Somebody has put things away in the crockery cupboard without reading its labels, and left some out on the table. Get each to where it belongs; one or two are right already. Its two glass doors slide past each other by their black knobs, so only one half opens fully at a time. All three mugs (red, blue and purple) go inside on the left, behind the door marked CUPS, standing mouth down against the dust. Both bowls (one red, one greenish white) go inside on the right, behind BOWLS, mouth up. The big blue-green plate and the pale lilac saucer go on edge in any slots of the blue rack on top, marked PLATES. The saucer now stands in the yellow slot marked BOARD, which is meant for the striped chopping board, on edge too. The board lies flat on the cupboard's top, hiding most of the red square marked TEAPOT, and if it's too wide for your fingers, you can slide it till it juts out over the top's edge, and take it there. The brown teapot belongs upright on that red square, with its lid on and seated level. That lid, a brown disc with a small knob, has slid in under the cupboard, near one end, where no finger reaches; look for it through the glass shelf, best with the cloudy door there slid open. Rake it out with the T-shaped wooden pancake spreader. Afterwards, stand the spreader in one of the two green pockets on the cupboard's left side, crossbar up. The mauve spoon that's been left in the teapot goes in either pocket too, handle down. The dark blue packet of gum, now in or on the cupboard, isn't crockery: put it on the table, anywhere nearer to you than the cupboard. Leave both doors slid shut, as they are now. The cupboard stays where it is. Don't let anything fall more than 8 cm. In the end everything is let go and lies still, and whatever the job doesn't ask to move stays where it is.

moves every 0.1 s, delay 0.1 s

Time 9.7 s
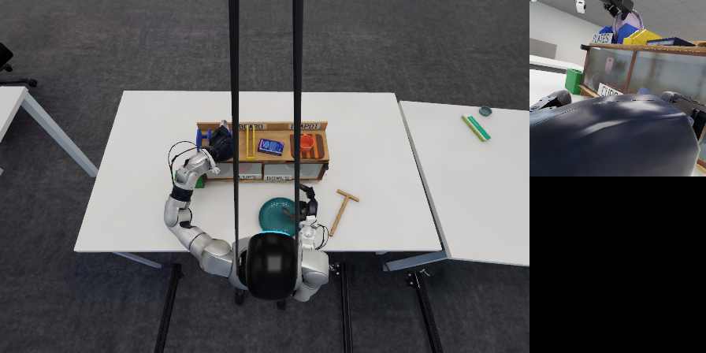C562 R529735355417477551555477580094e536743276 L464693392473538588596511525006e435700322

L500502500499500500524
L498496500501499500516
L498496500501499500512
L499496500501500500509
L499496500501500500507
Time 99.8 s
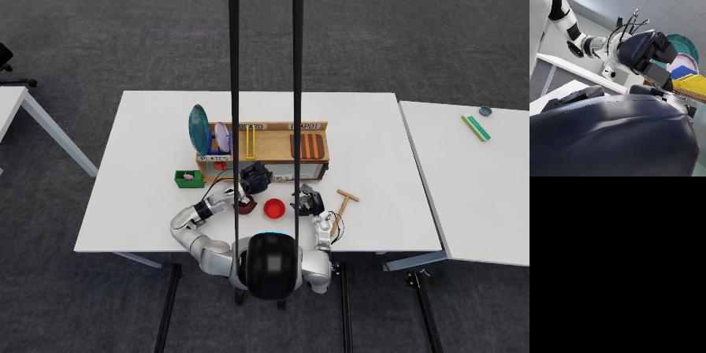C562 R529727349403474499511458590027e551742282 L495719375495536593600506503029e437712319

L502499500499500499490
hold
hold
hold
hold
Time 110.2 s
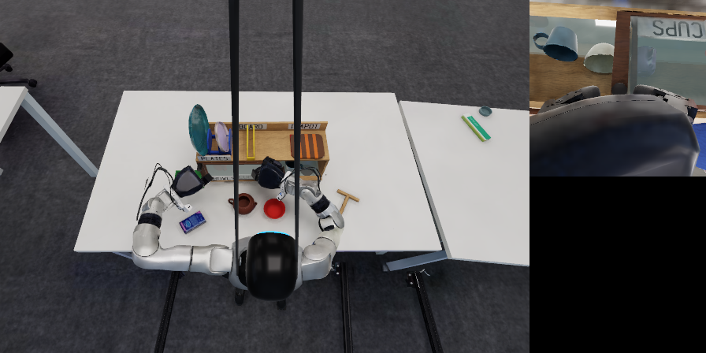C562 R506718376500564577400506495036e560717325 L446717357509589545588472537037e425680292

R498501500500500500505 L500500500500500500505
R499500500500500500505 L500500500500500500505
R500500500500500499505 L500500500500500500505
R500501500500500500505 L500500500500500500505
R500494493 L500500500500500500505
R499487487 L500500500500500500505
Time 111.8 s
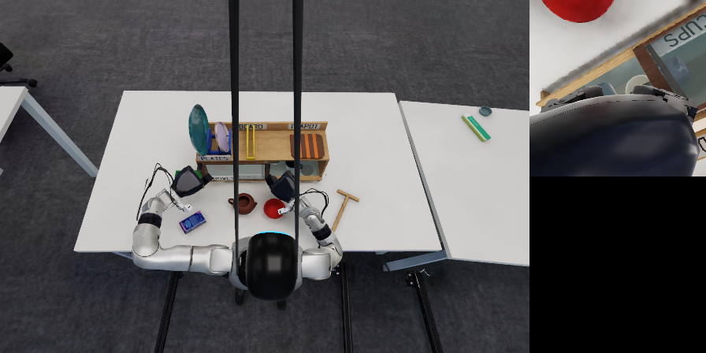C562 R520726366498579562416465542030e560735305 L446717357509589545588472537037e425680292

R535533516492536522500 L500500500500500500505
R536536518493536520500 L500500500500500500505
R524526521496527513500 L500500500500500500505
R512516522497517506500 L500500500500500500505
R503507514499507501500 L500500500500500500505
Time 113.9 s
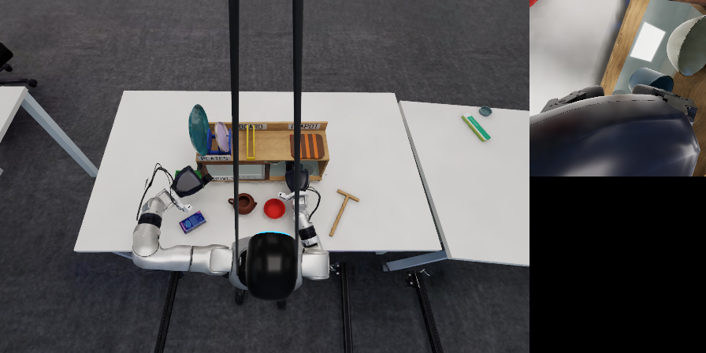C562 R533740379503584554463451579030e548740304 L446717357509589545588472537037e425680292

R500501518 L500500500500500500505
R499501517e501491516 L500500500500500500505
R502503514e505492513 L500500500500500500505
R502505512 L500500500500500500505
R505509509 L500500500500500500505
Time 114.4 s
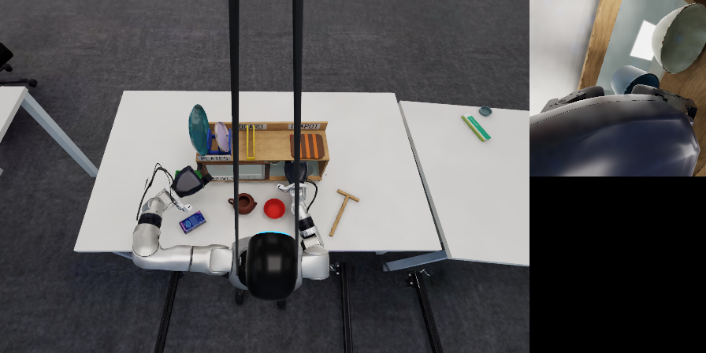C562 R532740386503584553465451580030e547737311 L446717357509589545588472537037e425680292

R509510509 L500500500500500500505
R510509508 L500500500500500500505
R509506508501501499500 L500500500500500500505
R506502506501501499472 L500500500500500500505
R504500504501500499472 L500500500500500500505
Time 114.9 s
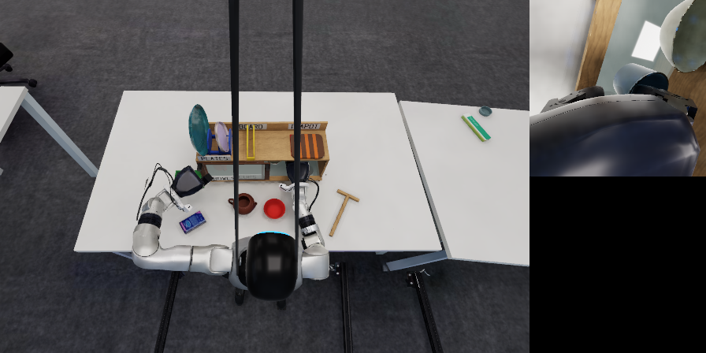C562 R535744389504585553465452580025e547736312 L446717357509589545588472537037e425680292

R502498503501500500483 L500500500500500500505
R502497502 L500500500500500500505
R502497502 L500500500500500500505
R501497502 L500500500500500500505
R501498502 L500500500500500500505
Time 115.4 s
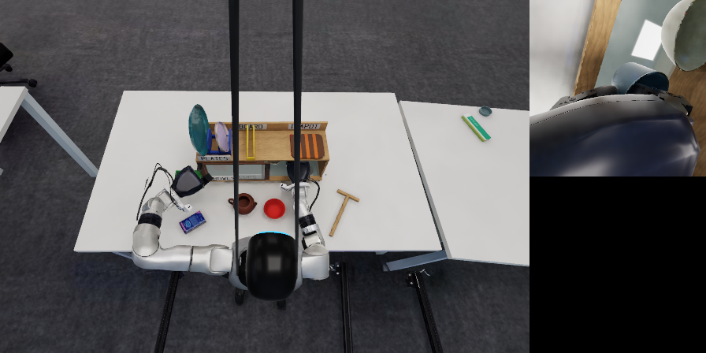C562 R535745389504585553465451580002e548736312 L446717357509589545588472537037e425680292

L500500500500500500505
L500500500500500500505
L500500500500500500505
L500500500500500500505
R500495499 L500500500500500500505
R500491498 L500500500500500500505
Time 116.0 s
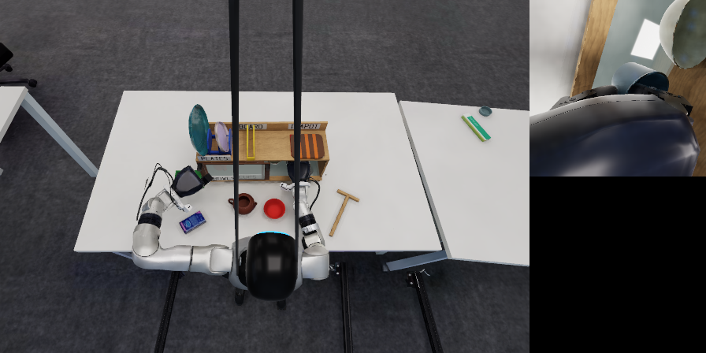C562 R536744390504584553465451580002e548736312 L446717357509589545588472537037e425680292

R500492493 L500500500500500500505
R501496490 L500500500500500500505
R501499485 L500500500500500500505
R502500484 L500500500500500500505
R502498482 L500500500500500500505
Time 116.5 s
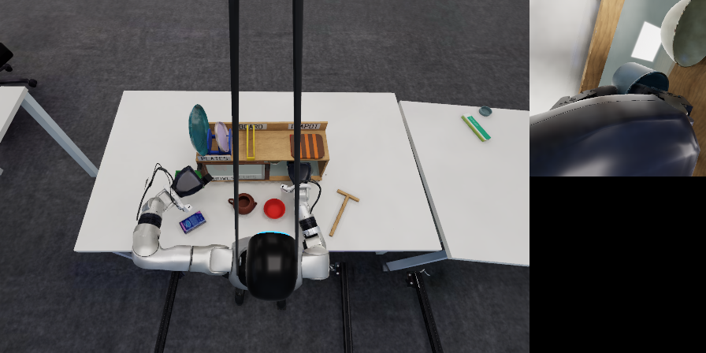C562 R536742387503585553466451580002e549737310 L446717357509589545588472537037e425680292

R501498482 L500500500500500500505
R501497480 L500500500500500500505
R501497480 L500500500500500500505
R502497478 L500500500500500500505
R502498477 L500500500500500500505
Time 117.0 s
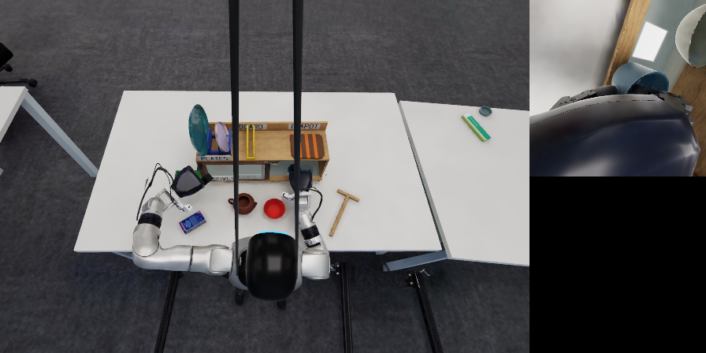C562 R536742379503585553466451580002e551739303 L446717357509589545588472537037e425680292

R503498475500499501500e514501480 L500500500500500500505
R503498473499498503500e515500478 L500500500500500500505
R497496478498497508500 L500500500500500500505
R490494485498496511500 L500500500500500500505
R492495493499497508500 L500500500500500500505
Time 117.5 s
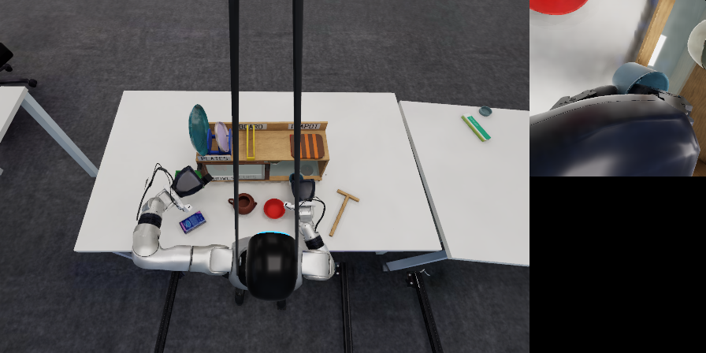C562 R537740368498585553466450579002e555740295 L446717357509589545588472537037e425680292

R497499496498499504500 L500500500500500500505
R500502497 L500500500500500500505
R501503497 L500500500500500500505
R501502498 L500500500500500500505
R501502498 L500500500500500500505
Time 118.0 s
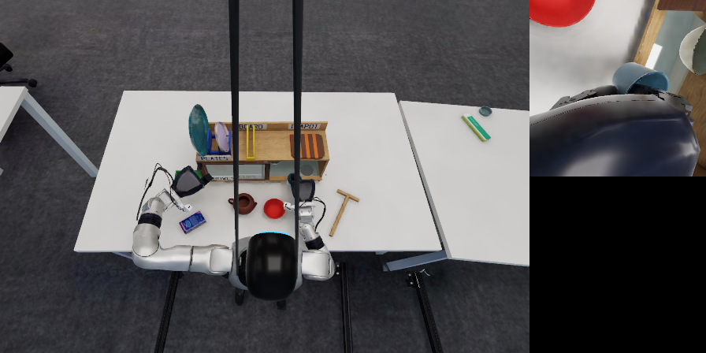C562 R535739367492585552467448579002e555740294 L446717357509589545588472537037e425680292

R501502498 L500500500500500500505
R500502499 L500500500500500500505
L500500500500500500505
L500500500500500500505
L500500500500500500505
R496500499498499506500 L511500500499504499517
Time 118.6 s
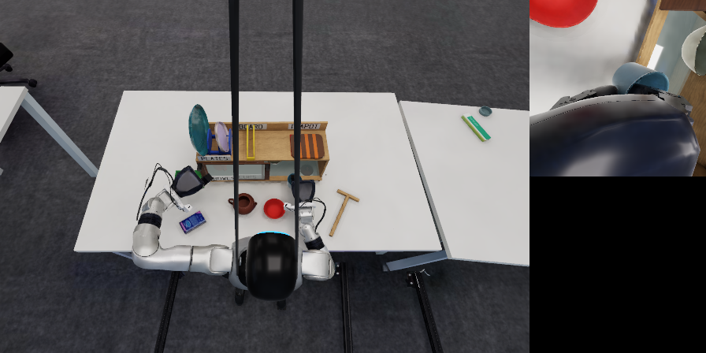C562 R535739367492585552467449579002e555741294 L446717357509589545588472537037e425681293

R493499499496497513500 L522501500499508497517
R485495497491494525500 L544500497500516494526
R479492495488491533500 L558499494501522493522
R474489493485488538500 L570496488503526491529
R473487491483486540500 L573494484505527490524
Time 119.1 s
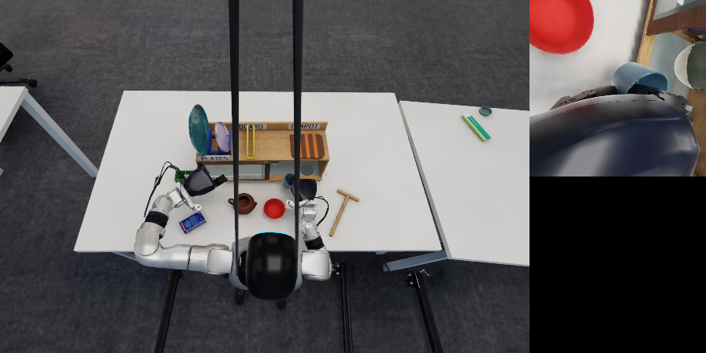C562 R530738366463584541478450584002e553741295 L461716357526587543591463519056e424688296

R472486490480484541500 L568493480506523488518
R472485488478483540500 L561492479506520487513
R473486487475481538500 L545494483505514490510
R474487485473480535500 L532494487504510493508
R474486484471479533500 L516498492502504497506
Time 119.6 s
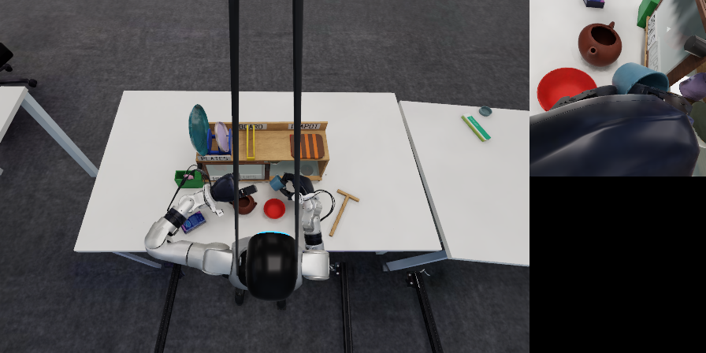C562 R519733362415553504483466593002e548741300 L487713349554576537584446489072e425700303

R475486484471479531500 L508499495501502499506e502508501
R477486483469478528500 L503500497500501500505
R478486482469477526500 L502499498501501500505
R480486482469477523500 L501499499501501500505
R482487483470478521500 L501500499501501500505
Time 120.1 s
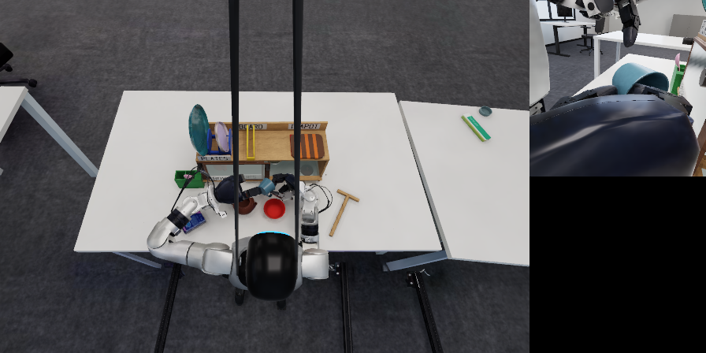C562 R509727356407503463463496593002e543739307 L490712348556575536582445487073e425702304

R487489487477483515500 L502500498500501500505
R490492490483487511500 L501499499500501500505
R494495494491492506500 L501499499500501500505
R496496496496495503500 L501500500500500499505
R497497498499497501500 L500499501500500499505
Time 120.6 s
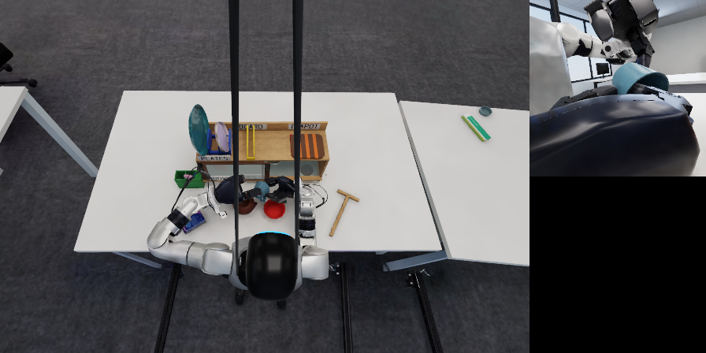C562 R505724352417475450446512583002e541738310 L490712347556575536582445486073e426703304

R497497498 L500499501500500500505
R497497498 L499500500500500500505
R497498498 L500500500500500500505
R497498498 L500501500500500500505
R498499499 L500500500500500500505
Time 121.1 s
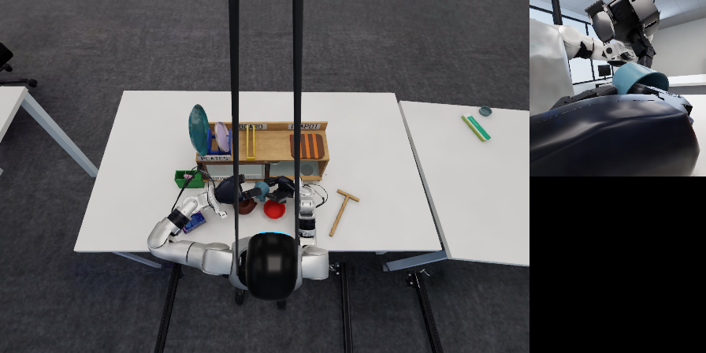C562 R505723352418473449445512583002e541738311 L490712347556574536582445486073e426703304

L500500500500500500505
L500500500500500500505
L500500500500500500505
L500500500500500500505
L502503502497495493505
L503506504494490486505
L508509506493489484505
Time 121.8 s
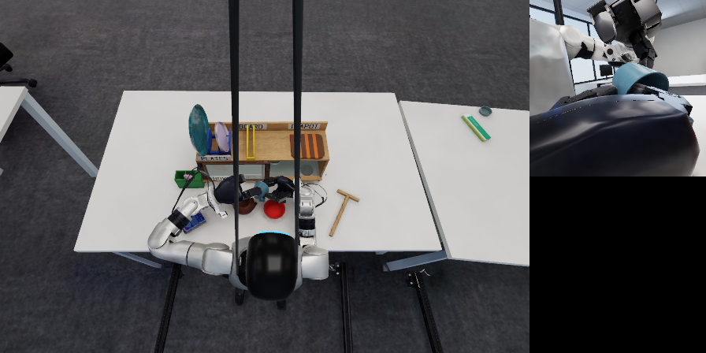C562 R504723351419473448444512582002e541738311 L490713348559573536580441490073e426704304

L511510508495491486505
L514514509498495493505
L514517509499498498505
L512516508500499501505
L510514506500500501505
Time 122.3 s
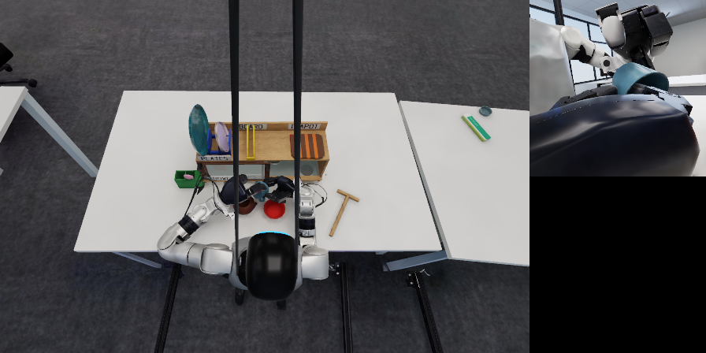C562 R504723351419473448444512582002e541738311 L496718351566565538569428502073e429714304

L506509503500500502460
L503504501500500501460
L502501499501500501460
L502501499501501501460
L503499497501501500460
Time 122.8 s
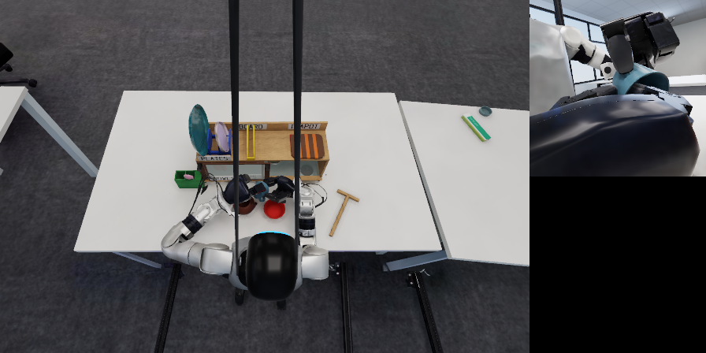C562 R504723351419473448444512582002e541738311 L497721353565566538570429504047e431716306

L503499497501501500460
L503499497501501500460
L503499497
L502499498
L502499498
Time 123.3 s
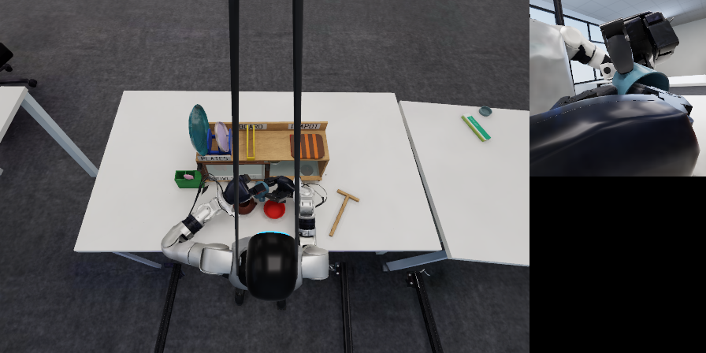C562 R504723351419473448444512582002e541738311 L497721353564566539571429503047e431716306

L502499498
L502499498
L502499498
L501500498
L501500498
R500500500500500500527 L502499498
R500500500500500500527 L502499498
R500501500500500500520
R500500500500500500513
R500500500500500500509 L498501502
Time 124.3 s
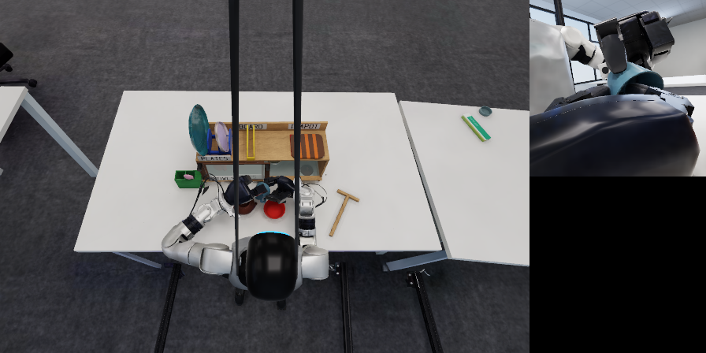C562 R504723351419473448444512582016e541738311 L498720352565566538570429502047e431716306

R500500500500500500507 L498501502
R500500500500500500506 L498501502
R500500500500501500506 L498501502
R500500500500501500505 L498501502
R508503505500500500505 L489504503494496503490
R516506510500500500505 L481507504490492506490
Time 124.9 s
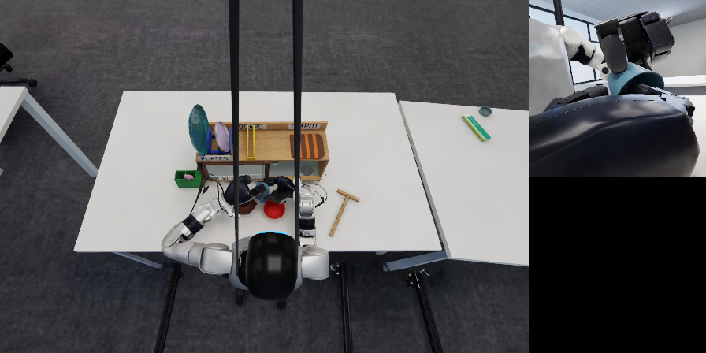C562 R504723352419473448444512582019e541737311 L498721352564566538571430502047e431715305

R522508517500500500505 L464512506480484509490
R527509522501502500505 L452517508473478513490
R536508517505509498500 L438522509466473516460
R540507509508514497500 L440517502465474513460
R538501495513520493500 L443516498464475508460
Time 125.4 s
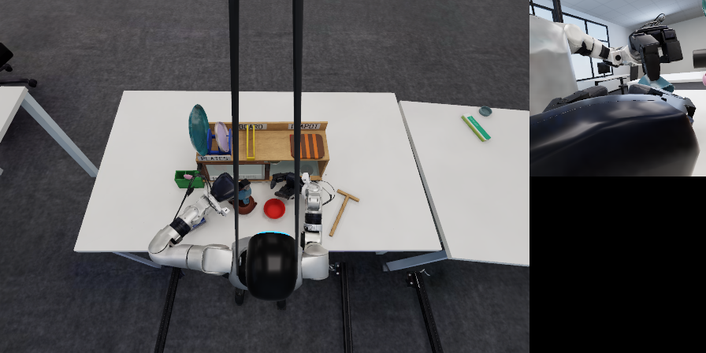C562 R513727357418475449445512583021e545736313 L481728355542586528577450539045e426707300

R533495486516524489500 L445517496464475504490
R524493485514521489500 L456519494469478498490
R518493490511517490500 L464521493473481495490
R511496496506509494500 L476527491476484491490
R507499499502505496500 L483533488477485488490
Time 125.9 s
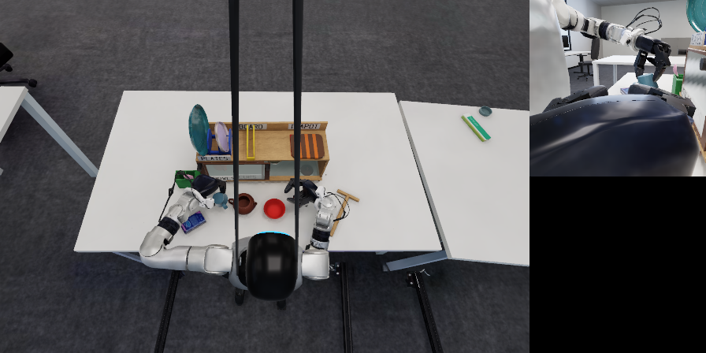C562 R525726352404493472472500596021e549740302 L458737353531594490558489581045e423699296

R505500501500503498500 L493537491484490489490
R504501501 L498537497490493493490
R504501501 L499530500496497498490e506524503
R504502501 L497522501e505517501
R503501501 L496511501500500502539
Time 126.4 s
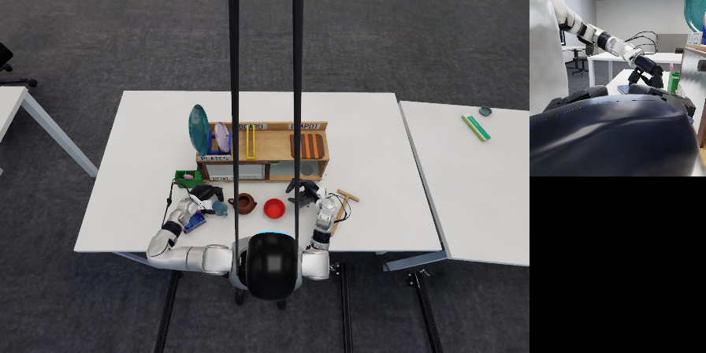C562 R526726352404495474474499597021e549741301 L457751351545586477547499588045e425707297

R502501501 L495508499499499502539
L494506497498498502530
L498501499499500500521
L499500500500500500514
L499500500500500500510
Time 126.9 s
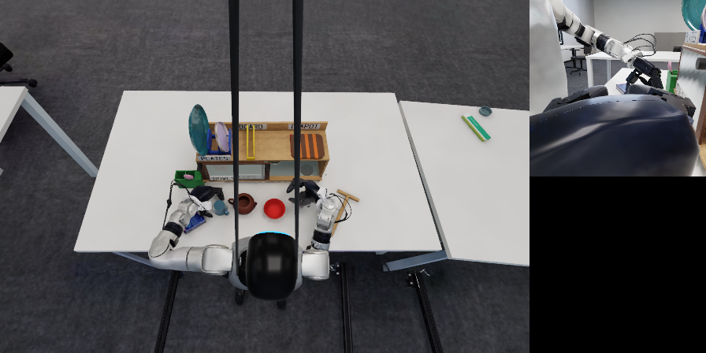C562 R526726352403495475475500597021e549741301 L456754351544587477546500589069e426709297

L499499500500500500508
L499499500500500500507
L500499500500500500506
L499500500500500500505
L499500500500500500505
L499500500500500500505
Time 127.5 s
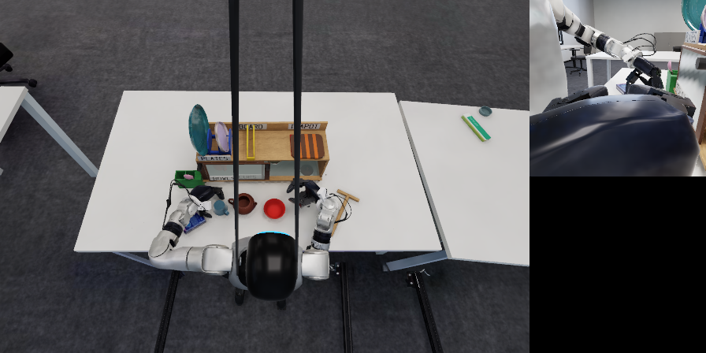C562 R526726352403495475475500597021e550741301 L456754351544587477546500589073e426709297

L500500500500500500505
L500500500500500500505
R500504498504501494506 L495491503500500501505
R500509497507502488506 L490481506500500501505
R500517492514503476507 L487471508502498499505
R500522489519503468507 L487466508503496496505
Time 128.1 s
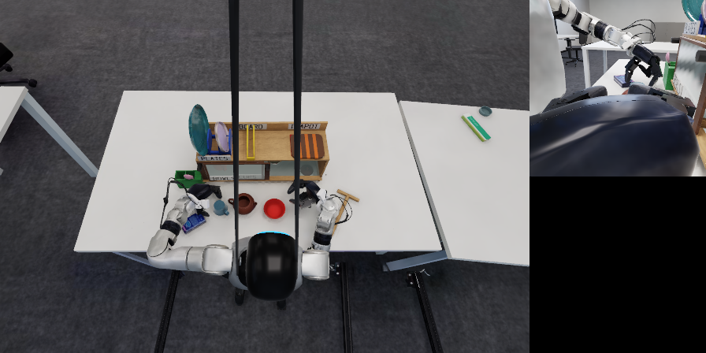C562 R527728351403506478478498598023e550741298 L453750352542588477546501589073e425707296

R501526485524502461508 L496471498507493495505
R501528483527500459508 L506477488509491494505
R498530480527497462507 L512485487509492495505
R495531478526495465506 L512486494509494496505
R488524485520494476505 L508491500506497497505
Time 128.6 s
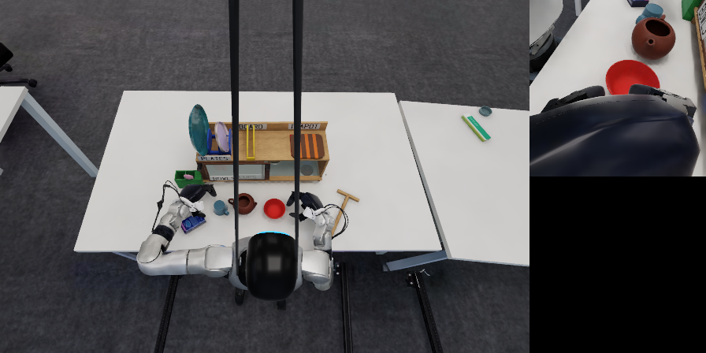C562 R528742343422563492475481595026e554742284 L452741349548587488537492593073e423698290

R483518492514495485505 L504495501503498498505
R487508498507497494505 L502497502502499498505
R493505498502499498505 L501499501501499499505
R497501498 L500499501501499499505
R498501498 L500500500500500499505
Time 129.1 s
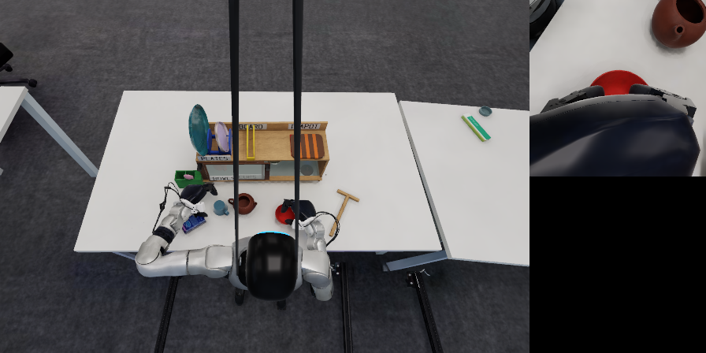C562 R524748341436577499466473590027e553741277 L453740349549587493535488593073e423696289

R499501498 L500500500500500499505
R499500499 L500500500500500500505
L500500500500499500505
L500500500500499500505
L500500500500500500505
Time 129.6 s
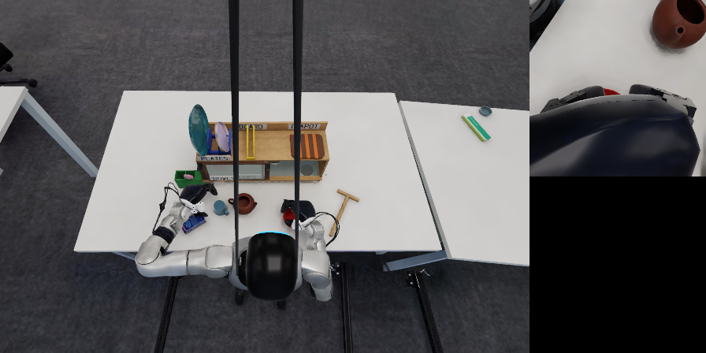C562 R524748341436577499466472590027e553741276 L453740349550586493534488593073e423696289

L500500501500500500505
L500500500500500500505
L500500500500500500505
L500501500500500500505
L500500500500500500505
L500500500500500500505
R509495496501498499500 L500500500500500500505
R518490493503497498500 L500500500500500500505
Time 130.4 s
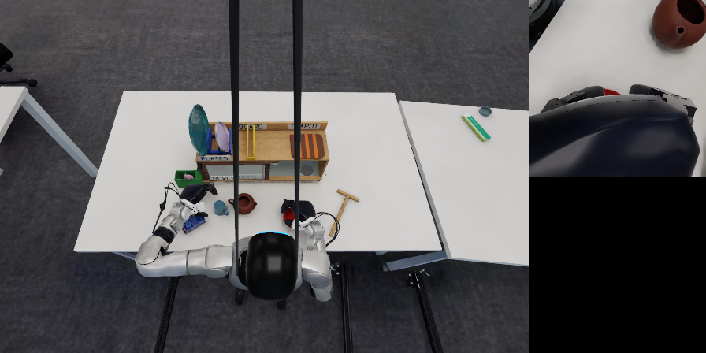C562 R524748340436577499465473590027e553741276 L453740349550586494534487593073e423696289

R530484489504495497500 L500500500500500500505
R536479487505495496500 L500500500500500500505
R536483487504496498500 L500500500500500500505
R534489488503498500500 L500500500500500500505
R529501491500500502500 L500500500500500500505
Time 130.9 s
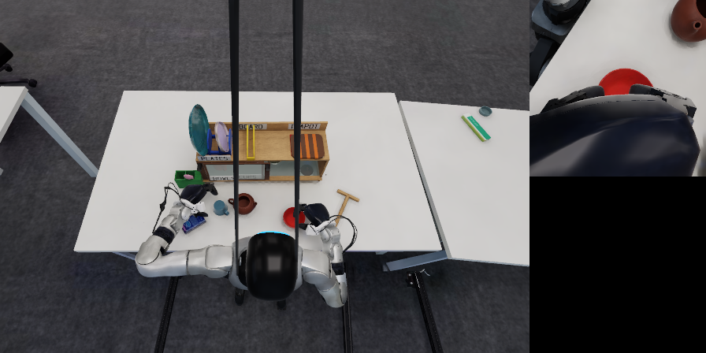C562 R537743334440580497458472586027e562735271 L453740349550586494534487593073e423696289

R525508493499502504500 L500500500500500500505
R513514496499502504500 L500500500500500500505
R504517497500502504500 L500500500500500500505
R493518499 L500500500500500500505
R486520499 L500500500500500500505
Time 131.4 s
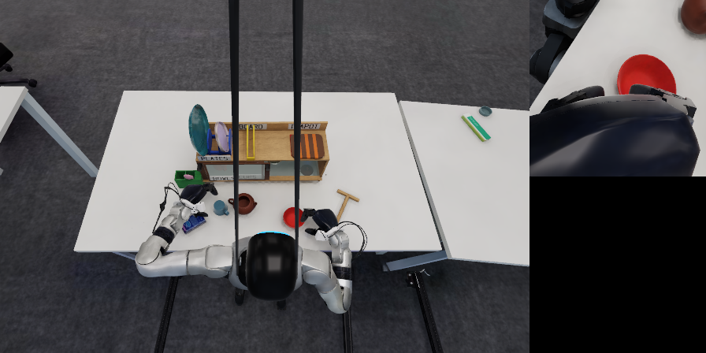C562 R542748331435576497461470587027e562733267 L453740349550586494534487593073e423696289

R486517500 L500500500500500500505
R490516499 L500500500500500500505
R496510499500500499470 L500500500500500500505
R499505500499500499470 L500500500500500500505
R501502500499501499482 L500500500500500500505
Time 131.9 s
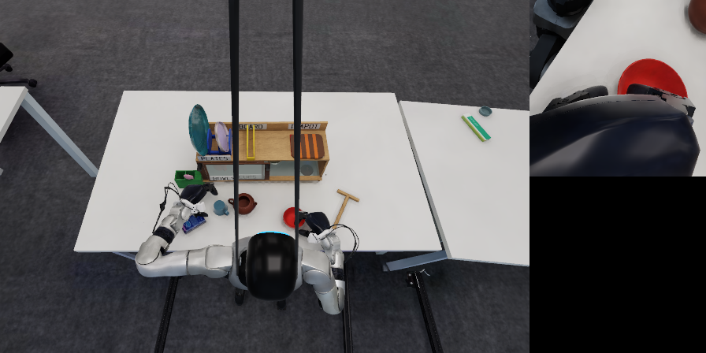C562 R537754331435576497461470587013e558735266 L453740349550586494534487593073e423696289

L500500500500500500505
L500500500500500500505
R502501500 L500500500500500500505
R502501500 L500500500500500500505
L500500500500500500505
L500500500500500500505
L500500500500500500505
L500500500500500500505
R501492500 L500500500500500500505
R501484500 L500500500500500500505
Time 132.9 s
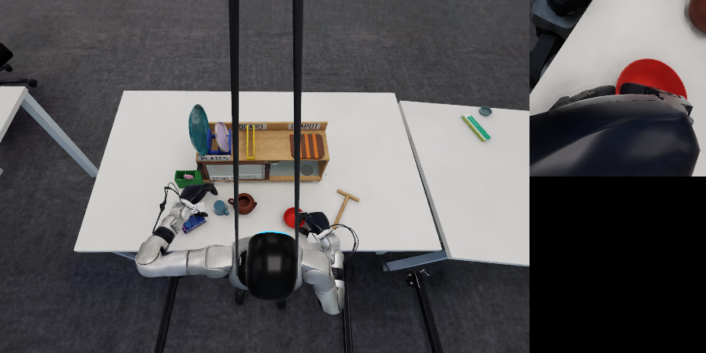C562 R537754331436577497462471588003e558735266 L453740349550586493534487593073e423696289

R500478500 L500500500500500500505
R498475500502499502500 L500500500500500500505
R498483500502499502500 L500500500500500500505
R498490501 L500500500500500500505
R498495501 L500500500500500500505
